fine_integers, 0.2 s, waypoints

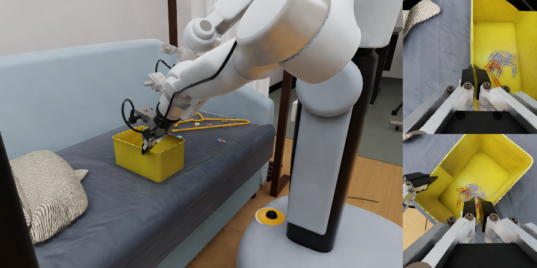R 453 208 139, 27 34 -90, 65 -76 -9, 6. L 430 307 88, 59 -1 -81, -2 -100 0, 3. Camera -156 846 484, 53 -75 -40, -82 -58 0
45260,20842,13890,-26910,-9612,-5522,620,43046,30731,8813,29805,-357,9704,252

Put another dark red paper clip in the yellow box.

45496,23064,10733,-26835,-9485,-5523,0,43058,30788,8837,29899,-273,9568,0
